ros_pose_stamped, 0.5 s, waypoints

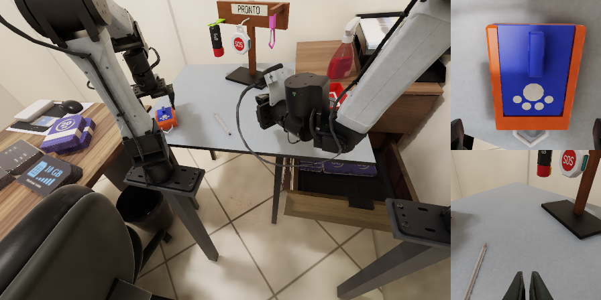R 227 90 117, 74 66 -16, 67 -74 6, 7. L 228 434 56, 0 0 -100, 53 -85 0, 93. Camera -241 4 438, 62 29 -73, 28 -95 -14
right_pose: {position: {x: 0.2274, y: 0.0895, z: 0.1169}, orientation: {x: -0.704, y: -0.293, z: -0.611, w: 0.213}}
right_gripper: {position: 0.0071}
left_pose: {position: {x: 0.2276, y: 0.4341, z: 0.0562}, orientation: {x: -0.961, y: -0.277, z: -0.001, w: 0.000}}
left_gripper: {position: 0.0925}

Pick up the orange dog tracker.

right_pose: {position: {x: 0.2275, y: 0.0896, z: 0.1169}, orientation: {x: -0.704, y: -0.293, z: -0.611, w: 0.213}}
right_gripper: {position: 0.0068}
left_pose: {position: {x: 0.2265, y: 0.4282, z: 0.0103}, orientation: {x: -0.964, y: -0.264, z: 0.007, w: 0.000}}
left_gripper: {position: 0.0915}
